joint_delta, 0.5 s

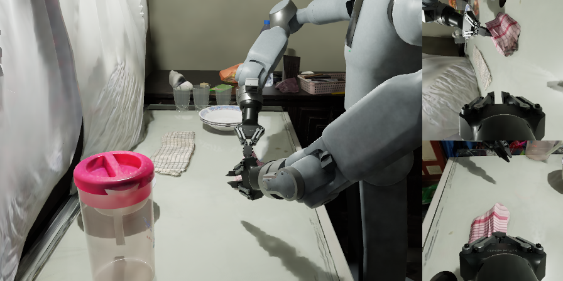R joints 4 42 -77 108 48 -18 -20, 352 22 43, 4 71 -71, 100 -4 1, 0. L joints 89 3 -1 -107 38 -19 -26, 393 237 101, 51 -75 -42, -24 34 -91, 15. Camera 359 1105 553, 8 -92 -38, -100 -9 0

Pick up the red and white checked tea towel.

R491493489516495489510501 L500500500500500500500501
